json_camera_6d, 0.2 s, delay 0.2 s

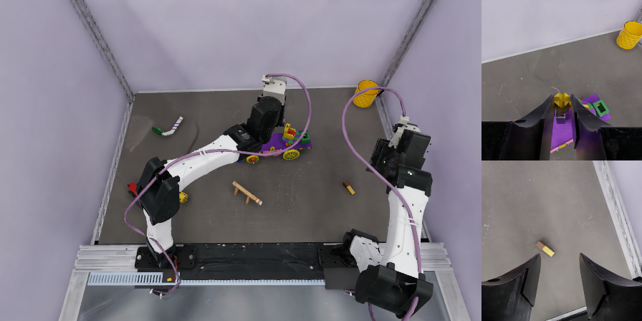R 438 12 841, 28 -25 93, 94 27 -21, 48. L 120 -177 874, 36 -70 62, 93 25 -25, 18. Camera 954, -4 -49 -87
{"right": {"position": [0.438, 0.012, 0.841], "rotation": [0.202, -0.928, -0.312, 0.940, 0.274, -0.205], "gripper": 0.048}, "left": {"position": [0.120, -0.177, 0.874], "rotation": [-0.023, -0.669, -0.743, 0.934, 0.251, -0.255], "gripper": 0.018}}

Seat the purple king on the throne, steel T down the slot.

{"right": {"position": [0.438, 0.012, 0.841], "rotation": [0.202, -0.928, -0.312, 0.940, 0.274, -0.205], "gripper": 0.048}, "left": {"position": [0.182, -0.159, 0.906], "rotation": [-0.082, -0.470, -0.879, 0.912, 0.320, -0.257], "gripper": 0.000}}
